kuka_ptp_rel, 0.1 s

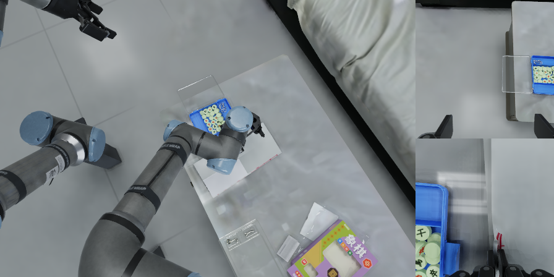R joints -51 -120 -96 -53 90 35, 575 -13 34, 0 0 -100, 5 -100 0, 9. L joints -43 -53 -110 -86 70 41, 370 371 423, 48 1 -88, 3 -100 1, 88. Camera 393 -162 984, 11 21 -97, 88 -47 0

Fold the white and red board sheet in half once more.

R: PTP_REL {A1 0.02, A2 -0.08, A3 -0.02, A4 0.10, A5 0.00, A6 0.02}
R: GRIP(0.1)
